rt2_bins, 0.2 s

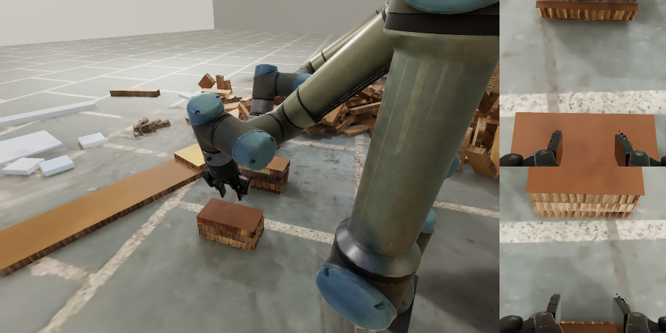R 459 63 141, -9 33 -94, 97 25 0, 50. L 407 259 144, 9 -33 -94, -97 -26 0, 51. Camera 4 728 604, 50 -70 -51, -81 -58 0

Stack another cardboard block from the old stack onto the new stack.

0 138 85 128 128 128 128 108 138 86 128 128 128 128 109
